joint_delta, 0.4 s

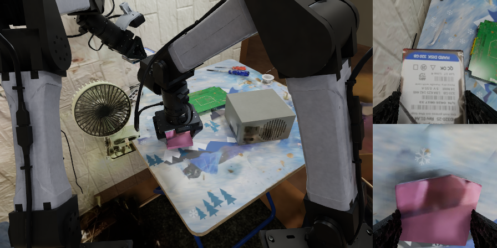R joints 43 115 78 -45 7 30, 302 26 30, 18 0 -98, 21 -98 4, 72. L joints 0 127 119 -49 30 38, 549 144 179, 46 -50 -73, -74 -68 -1, 67. Camera -153 12 461, 76 -1 -64, -5 -100 -4

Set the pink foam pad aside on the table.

R500478460553498500483 L500500500500500500489
